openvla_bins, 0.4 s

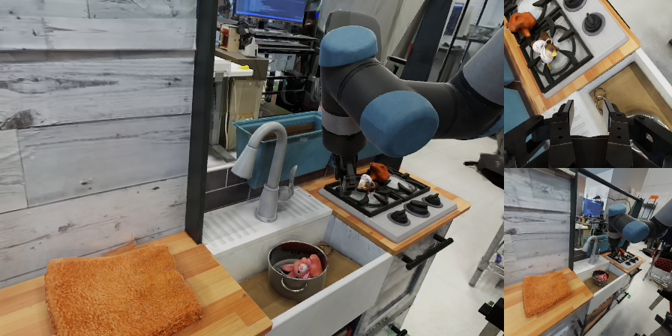R 180 25 678, 17 67 72, 5 73 -68, 36. Camera 411, 14 -89 -44

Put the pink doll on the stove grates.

92 161 106 118 155 175 107
